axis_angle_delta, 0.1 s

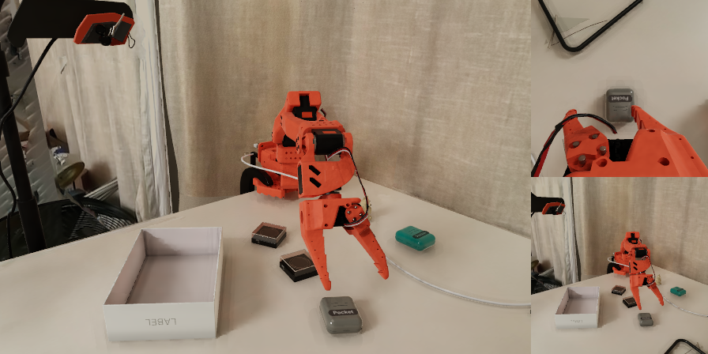R 312 -144 54, 44 -21 -88, -46 -89 -2, 57. Camera 578 -412 314, -79 50 -36, 53 85 1

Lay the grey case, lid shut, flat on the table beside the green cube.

position: 0.0 -0.7 -0.2; rotation: -0.44 -0.74 -0.51 0.8; gripper: 5.8
